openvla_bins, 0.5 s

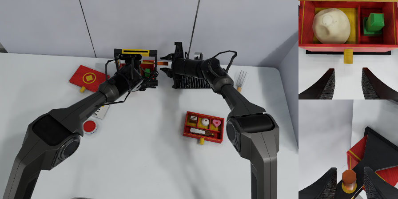R 56 -136 922, -62 -21 75, -2 97 25, 33. L -52 -57 897, 2 2 100, 100 2 -2, 32. Camera 827, 0 -50 -87

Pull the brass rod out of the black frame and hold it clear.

128 128 128 128 128 127 0 128 128 128 128 128 128 82
